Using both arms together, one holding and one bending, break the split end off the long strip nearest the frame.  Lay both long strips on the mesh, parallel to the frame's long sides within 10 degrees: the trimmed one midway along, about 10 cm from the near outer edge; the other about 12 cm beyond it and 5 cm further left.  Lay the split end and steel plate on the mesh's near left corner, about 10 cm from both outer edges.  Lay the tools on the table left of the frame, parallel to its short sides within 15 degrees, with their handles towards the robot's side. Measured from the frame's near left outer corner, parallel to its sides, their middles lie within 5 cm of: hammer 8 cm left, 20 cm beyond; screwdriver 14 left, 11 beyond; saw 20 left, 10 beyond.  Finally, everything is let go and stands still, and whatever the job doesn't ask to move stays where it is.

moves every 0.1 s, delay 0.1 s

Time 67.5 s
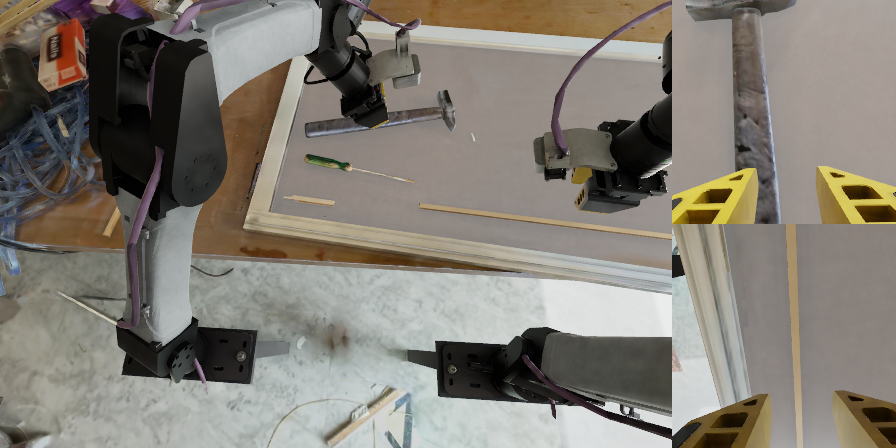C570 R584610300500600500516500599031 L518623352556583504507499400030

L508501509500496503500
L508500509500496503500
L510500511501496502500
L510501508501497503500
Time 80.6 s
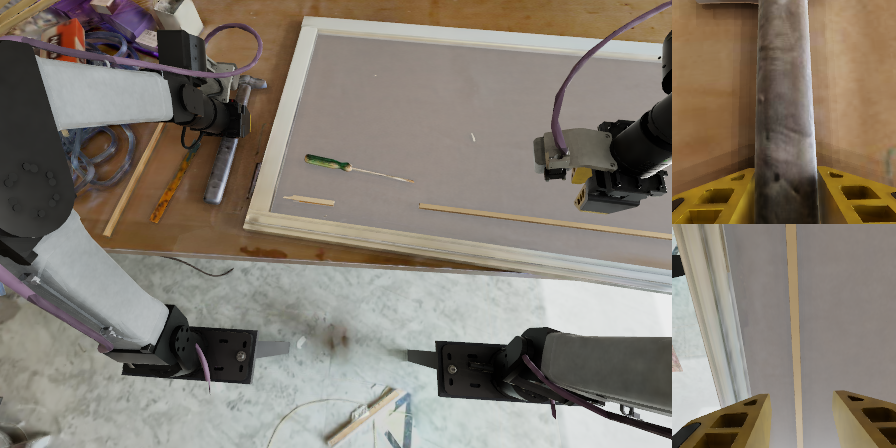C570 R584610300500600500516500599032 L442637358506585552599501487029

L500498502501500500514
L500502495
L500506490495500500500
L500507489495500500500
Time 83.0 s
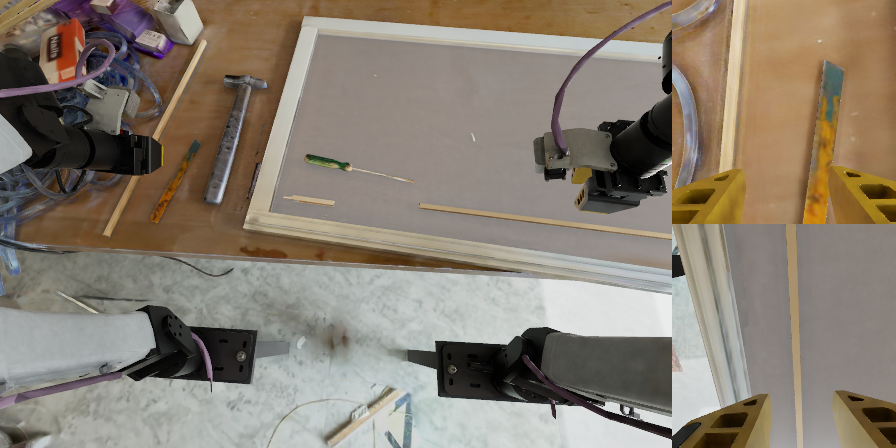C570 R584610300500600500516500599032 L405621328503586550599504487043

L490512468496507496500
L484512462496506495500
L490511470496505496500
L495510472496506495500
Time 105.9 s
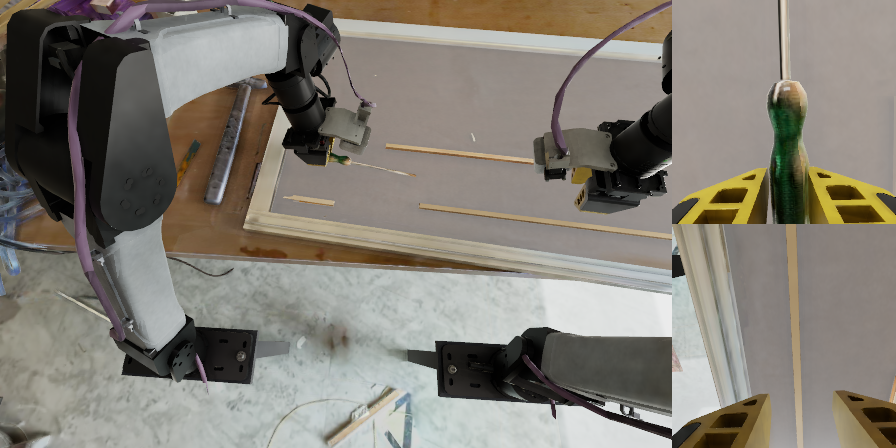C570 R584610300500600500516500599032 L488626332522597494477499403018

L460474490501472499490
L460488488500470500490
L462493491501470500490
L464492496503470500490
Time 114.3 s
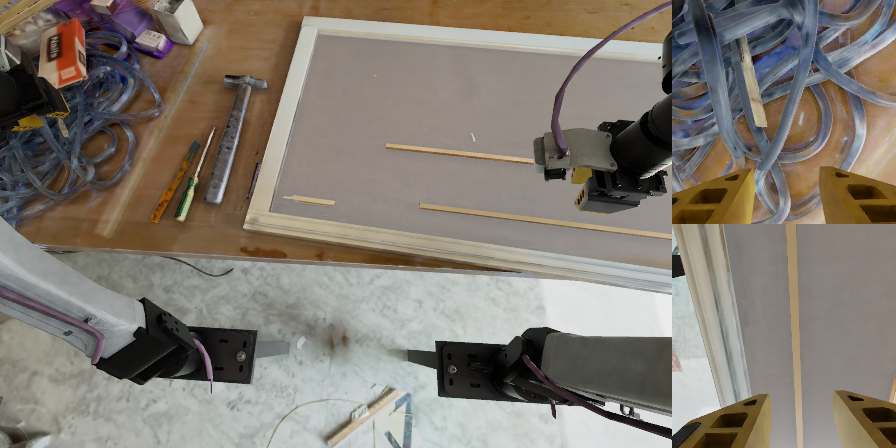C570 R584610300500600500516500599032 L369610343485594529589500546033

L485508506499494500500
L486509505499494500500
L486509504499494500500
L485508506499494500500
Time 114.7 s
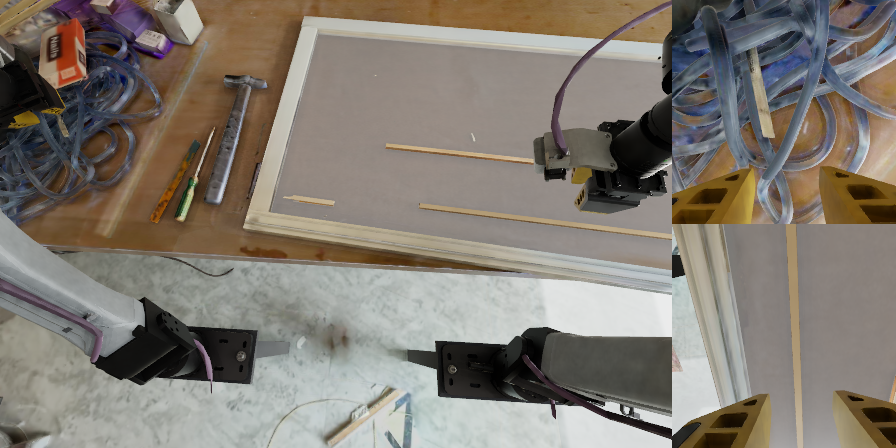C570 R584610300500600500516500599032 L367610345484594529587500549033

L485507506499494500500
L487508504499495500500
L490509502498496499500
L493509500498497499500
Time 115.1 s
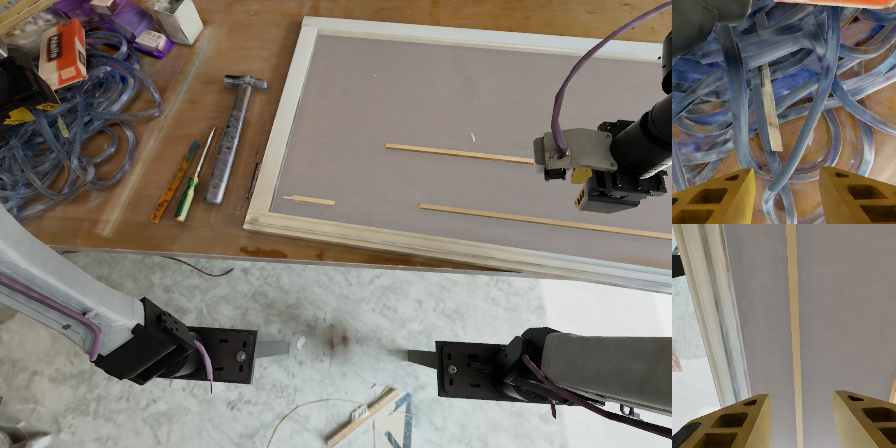C570 R584610300500600500516500599032 L365610346483594529586500551033

L493509501498497499500
L494509501498497500500
L494509501
L495508500
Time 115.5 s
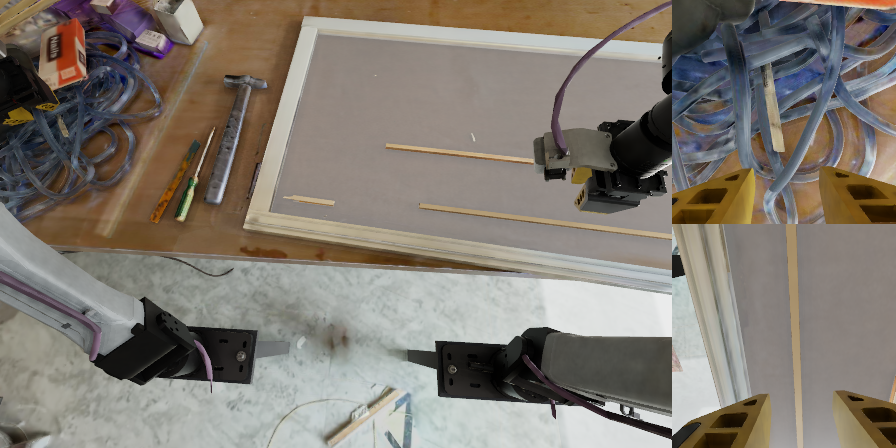C570 R584610300500600500516500599032 L364611346483595528585500552033

L496505501
L497501501
L498499502
L499498502
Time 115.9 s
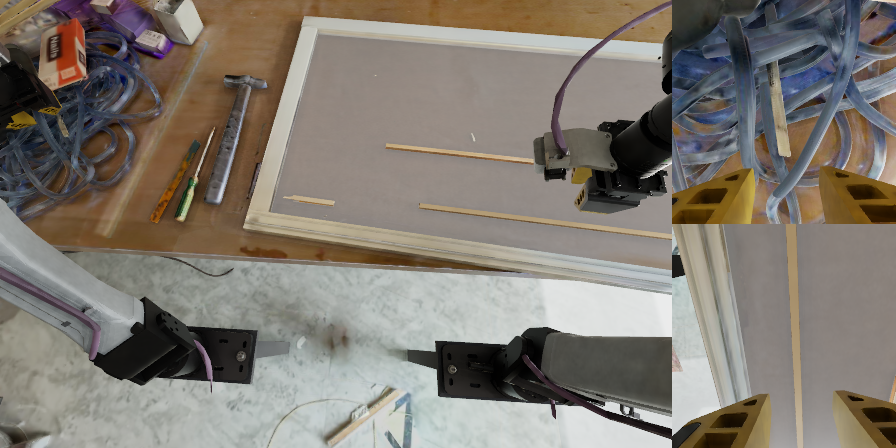C570 R584610300500600500516500599032 L363612346483595526584501554033

L499499502
hold
hold
hold
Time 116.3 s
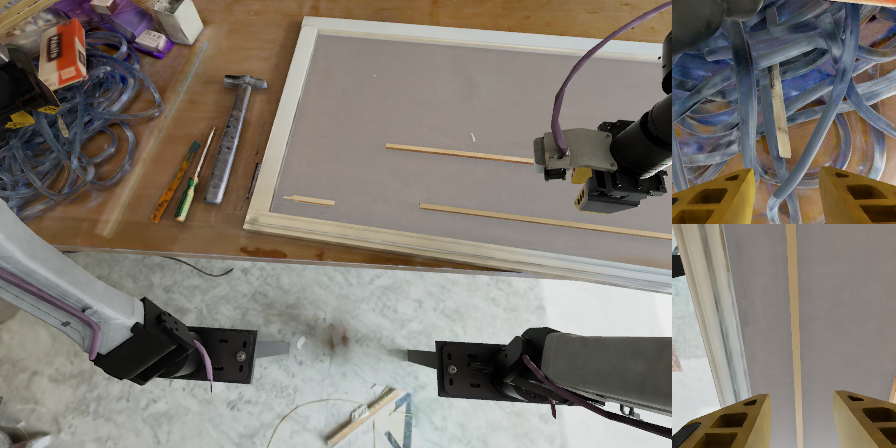C570 R584610300500600500516500599032 L363612346482595527584501554033

hold
hold
L501503500500500499487
L501506499500500499487
L500509499500499499493
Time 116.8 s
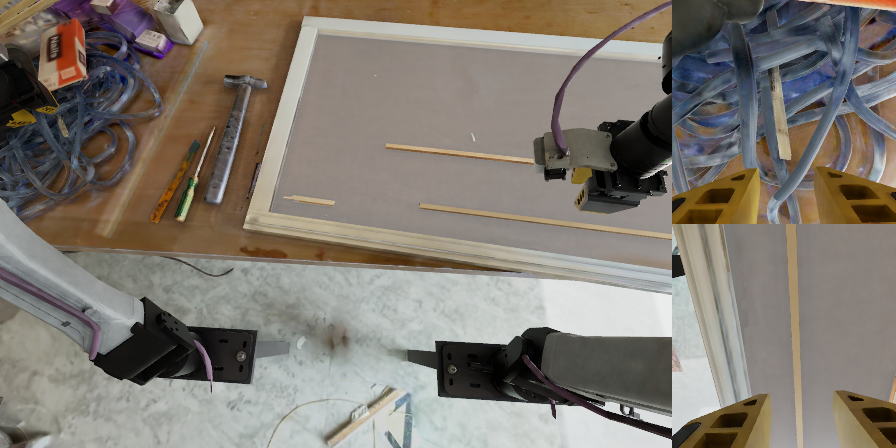C570 R584610300500600500516500599032 L363612347482594527584501554021

L501513499
L502515497
L502516496
L502516496499498499500
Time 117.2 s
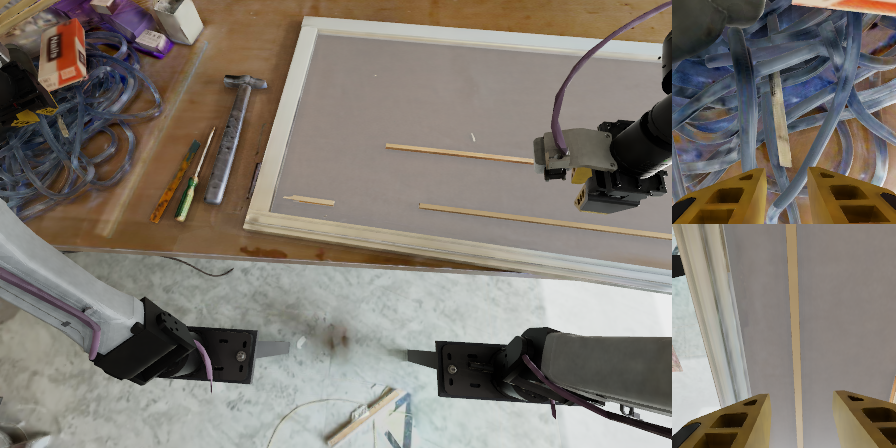C570 R584610300500600500516500599032 L362614347481594528584501554021

L501516496
L502517496
L501514497499498499500
L501514497
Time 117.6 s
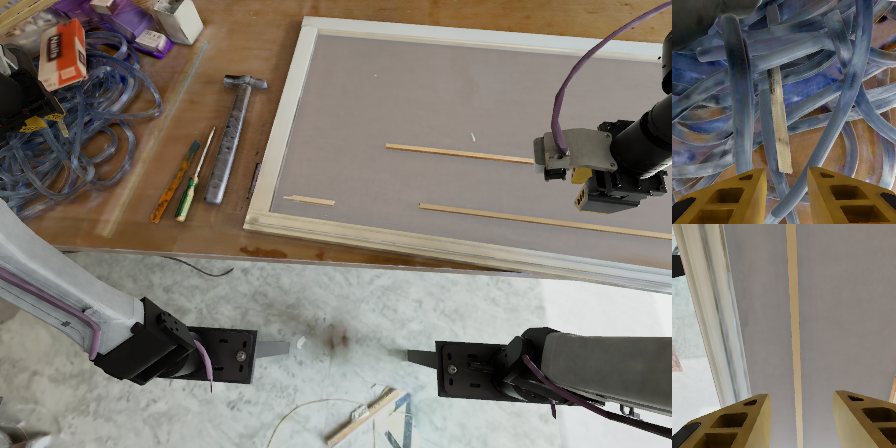C570 R584610300500600500516500599032 L362617347481594528583501555021

L501515497
L502515496498498499500
L502516496498498499500
L502516495498498499500
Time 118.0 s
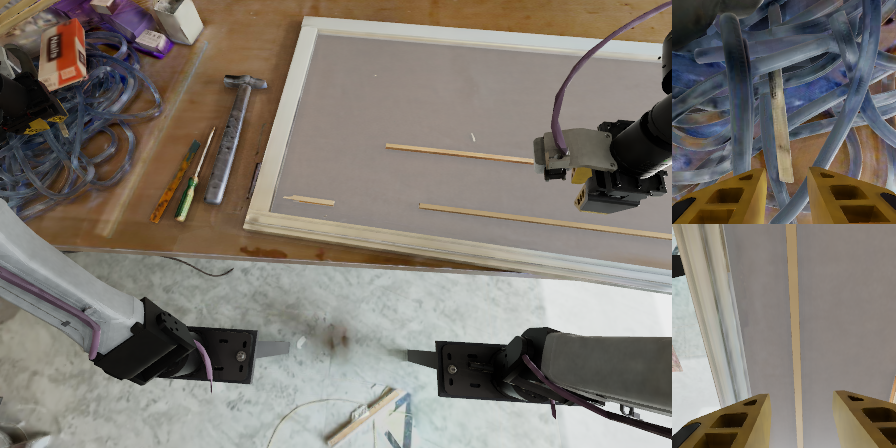C570 R584610300500600500516500599032 L362619347480594528582501557021

L502517496498498498500
L502518496498498498500
L502518496498498499500
L503517495498498499500
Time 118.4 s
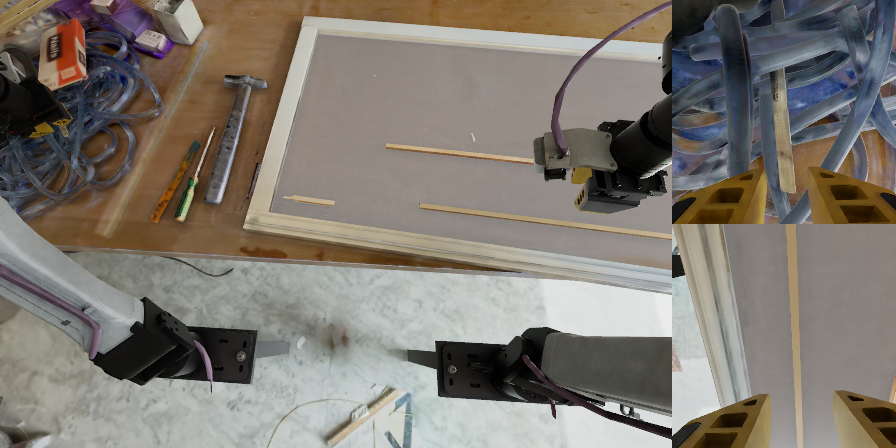C570 R584610300500600500516500599032 L362622347480594528582500558021

L503514495
L503511496
L503509496
L503509496
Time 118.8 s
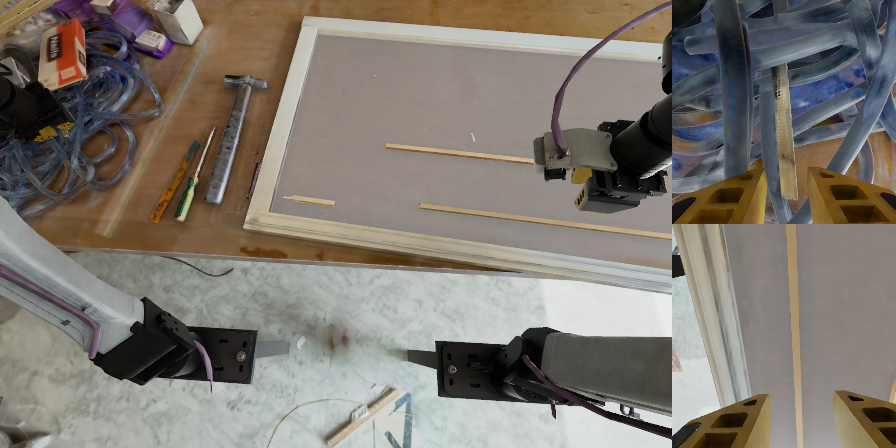C570 R584610300500600500516500599032 L362623347480594527581500559021

L503509496
L500500500500500500500
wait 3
L501501498499499500500
L503501496498499499500
L503504495
L504506495
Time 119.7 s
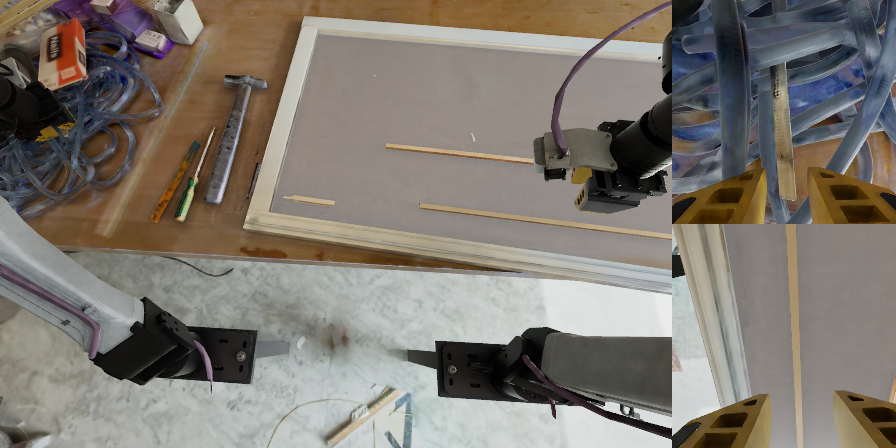C570 R584610300500600500516500599032 L362623347480594527581500559021

L504508495
L504510495
L504510495
L503509494
L501506495
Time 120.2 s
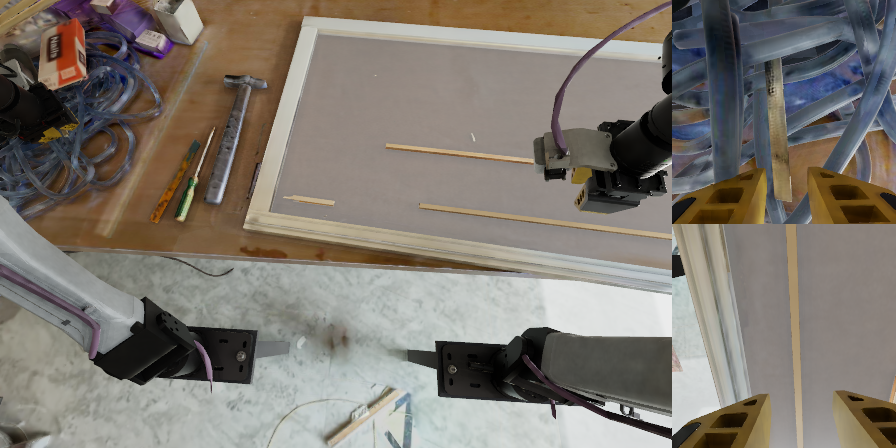C570 R584610300500600500516500599032 L363624347481594527581499559021

L500506495
L500506495
L500506495
L500505495
L500505495
L500505494
L501505494498499500494
L502506493498499500494
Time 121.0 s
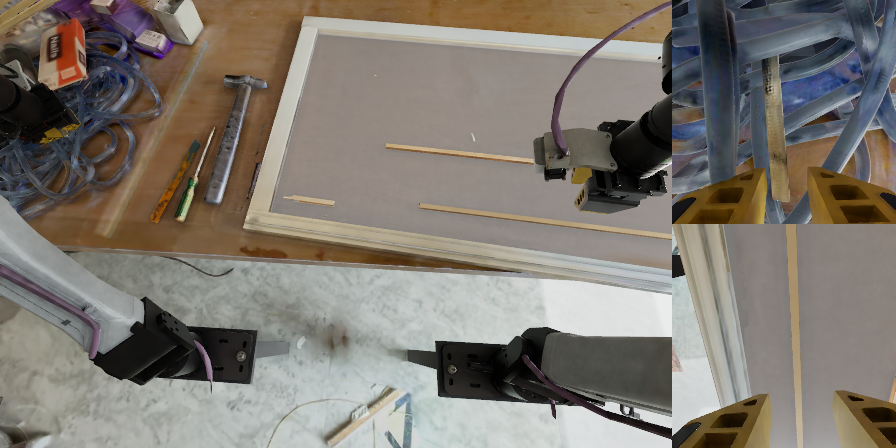C570 R584610300500600500516500599032 L363625347481594527581500559019

L503507493
L504507493
L504508493
L504507493
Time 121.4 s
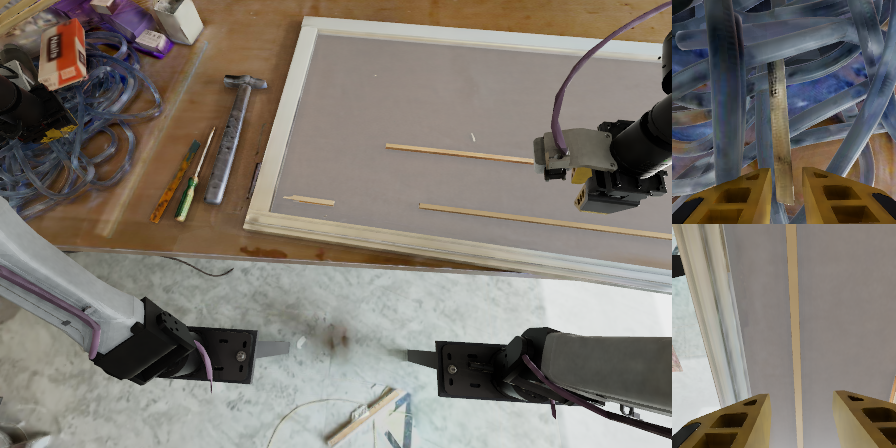C570 R584610300500600500516500599032 L362625347479594528580500559016

L505508493
L505507493
L505508493
L505507493
L505507493
L505508493497499498500
L504508493498499498484
L505508493497500498484
L507507493497500497493
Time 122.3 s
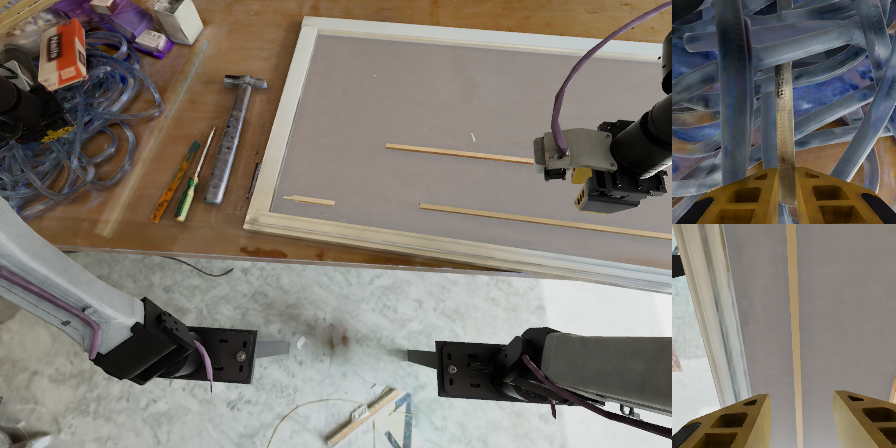C570 R584610300500600500516500599032 L361625347477593528580501560008

L507507493497500497493
L508507493497500497493
L513504486497501497493
L519501478497501497493
L523487474497501496493
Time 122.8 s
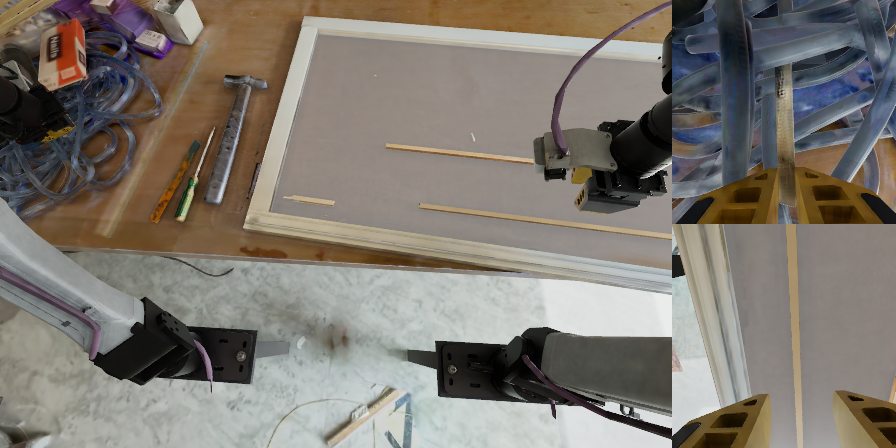C570 R584610300500600500516500599032 L362625346476593529580501560008

L525472473496501496493
L532468479497499497493
L540467484500497499493
L545469487501496500493
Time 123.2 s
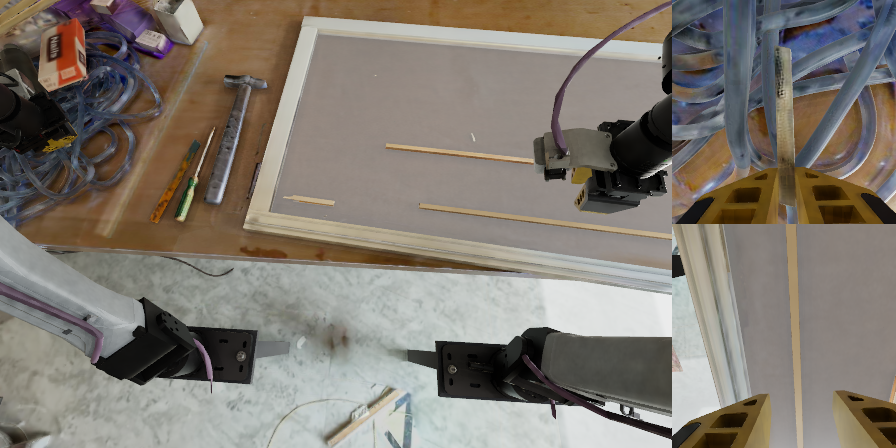C570 R584610300500600500516500599032 L369621338480595523578501562008

L549476492502496500493
L547482493502494501493
L546487491502492501493
L532487495502493502493
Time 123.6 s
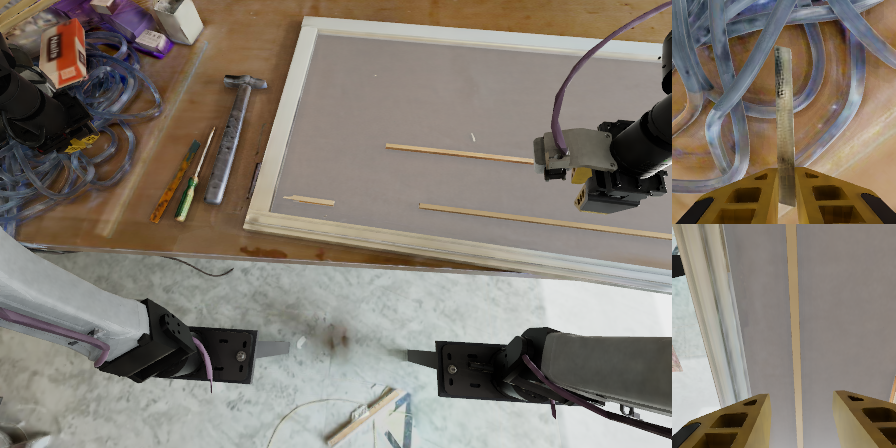C570 R584610300500600500516500599032 L385619335480596521577502564008

L531486497503493502493
L533486496504492502493
L540488492503492502493
L533487496504494502493
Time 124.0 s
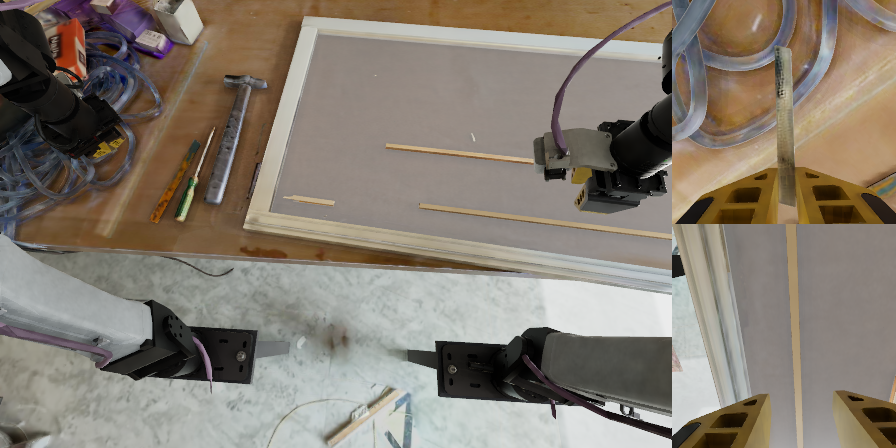C570 R584610300500600500516500599032 L397620333479596519573502568008

L532486497504493502493
L533489494504492502493
L539490492503491503493
L533489494503493502493
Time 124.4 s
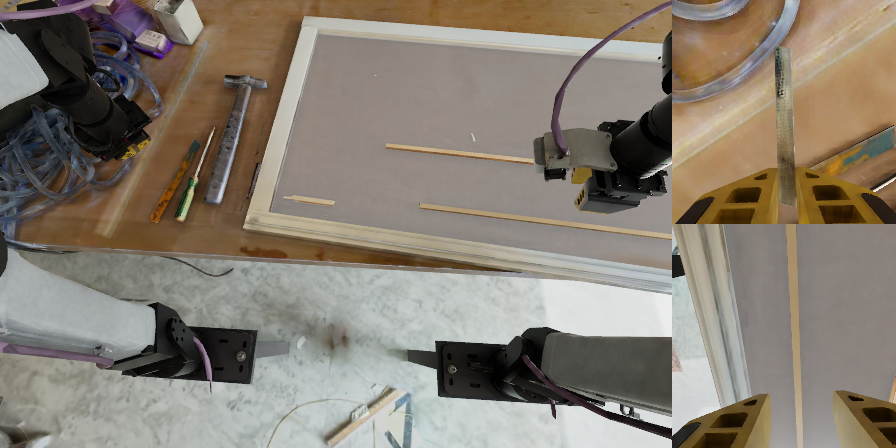C570 R584610300500600500516500599032 L409620332477596519570502572008

L532488494503493502493
L532490491503492502493
L538491488502491502493
L532490490502493502492
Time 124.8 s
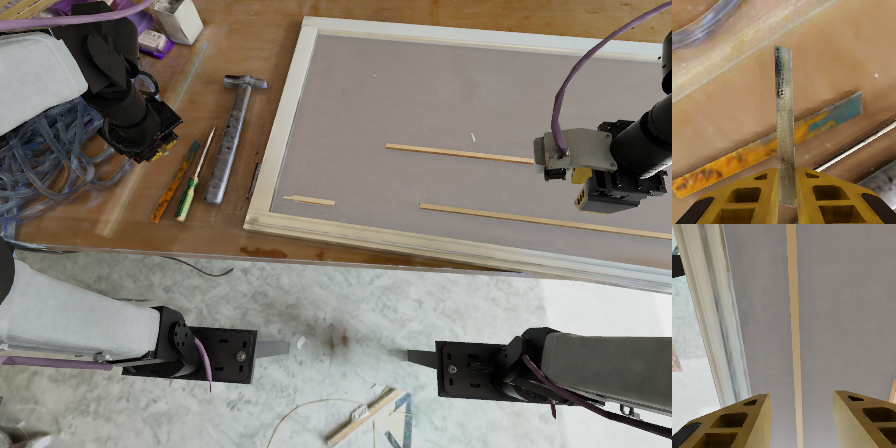C570 R584610300500600500516500599032 L420620331476595519567502575008

L531491490502492501493
L531491488502491502492
L537492487501490502492
L530492488501493502493
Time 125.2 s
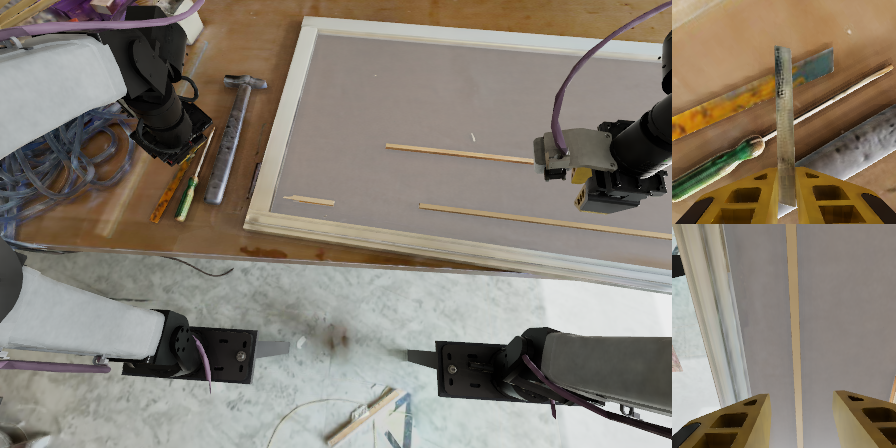C570 R584610300500600500516500599032 L433620330475595519563501578008

L529493488501492502492
L530493489500491502492
L536494489500490502492
L530494492500493502492
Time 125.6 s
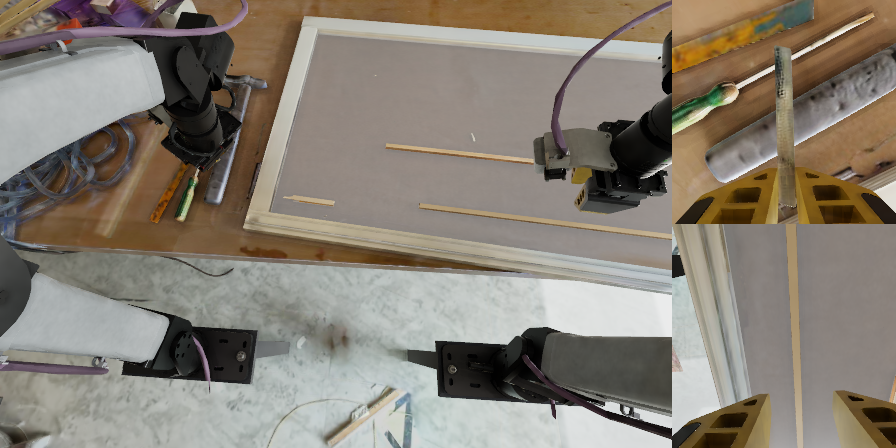C570 R584610300500600500516500599032 L444621327474595518559501581008

L529494492500492502492
L530493491500491502492
L536493491500491503492
L530494491500493503492
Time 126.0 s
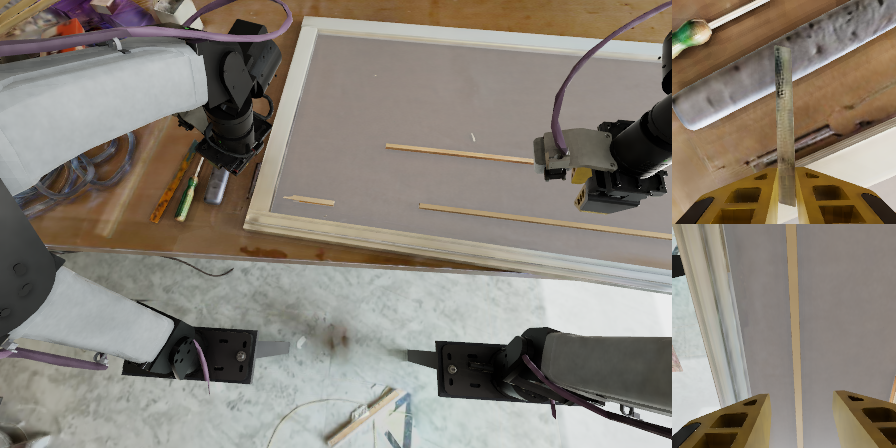C570 R584610300500600500516500599032 L456622325473595517554500584008

L528494490500492503493
L529494490500491503492
L535494490500491503492
L528494490499494503492
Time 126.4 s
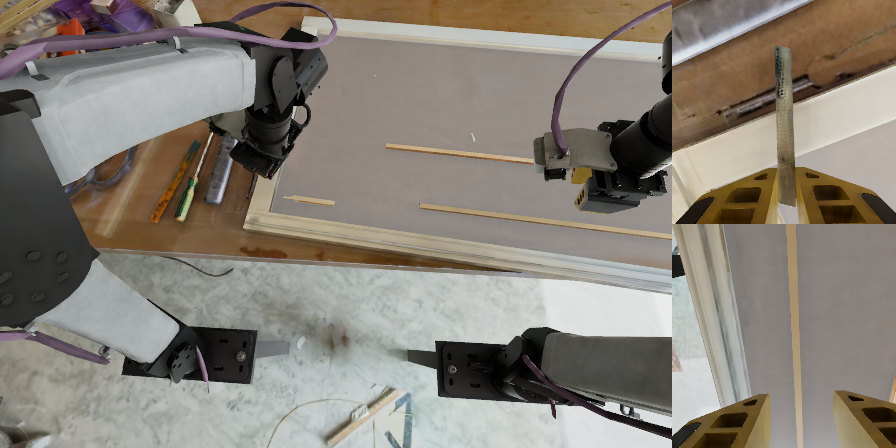C570 R584610300500600500516500599032 L468623324473595516549499587008

L527495488499493503492
L529496487498492503492
L535498488498492503492
L528497487498494503492
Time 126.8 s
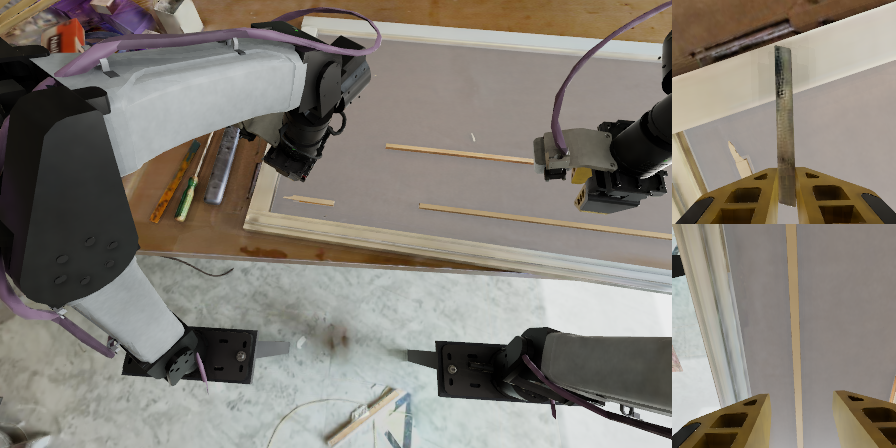C570 R584610300500600500516500599032 L480624323472595515544499590008

L519506486498495503492
L511511487497495503492
L510516490497496503492
L512516492497497502492
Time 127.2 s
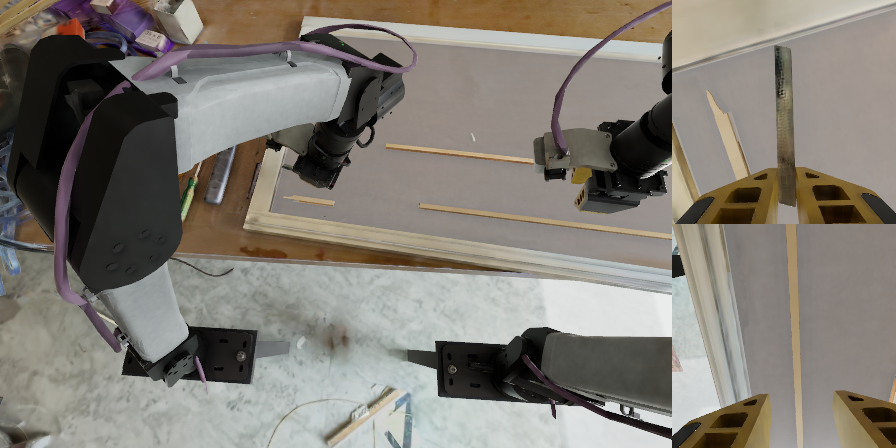C570 R584610300500600500516500599032 L485629321469594513539500592008

L511507493
L508504495
L505503497
L503505496
